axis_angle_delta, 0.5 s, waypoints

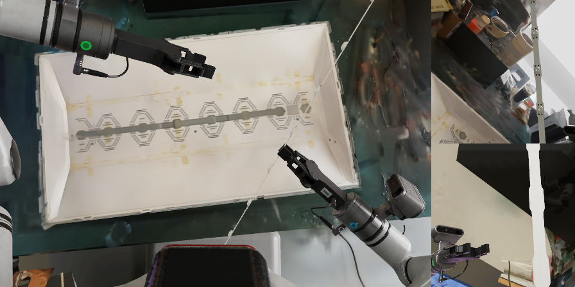R 259 -133 238, 66 75 9, 42 -27 -87, 14. L 377 18 362, -6 -87 -49, -67 -33 66, 37. Camera 158 -3 897, 17 0 -98, 0 -100 0

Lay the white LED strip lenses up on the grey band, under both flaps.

right position: 2.2 4.2 3.1; rotation: 0.89 -0.46 -0.04 18.7; gripper: 0.0
left position: -1.5 -6.8 -0.1; rotation: -0.45 0.47 -0.76 11.4; gripper: 3.6
